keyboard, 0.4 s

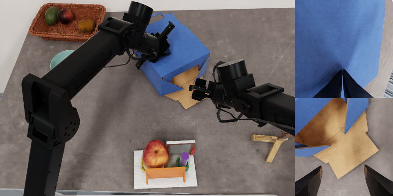R 141 625 372, -32 77 55, 91 42 -6, 55. L 37 576 502, 59 73 34, 65 -68 33, 0. Camera 710, -5 87 50, 100 5 0

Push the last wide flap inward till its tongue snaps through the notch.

R> f7 s1 k10 e12 j3 x36
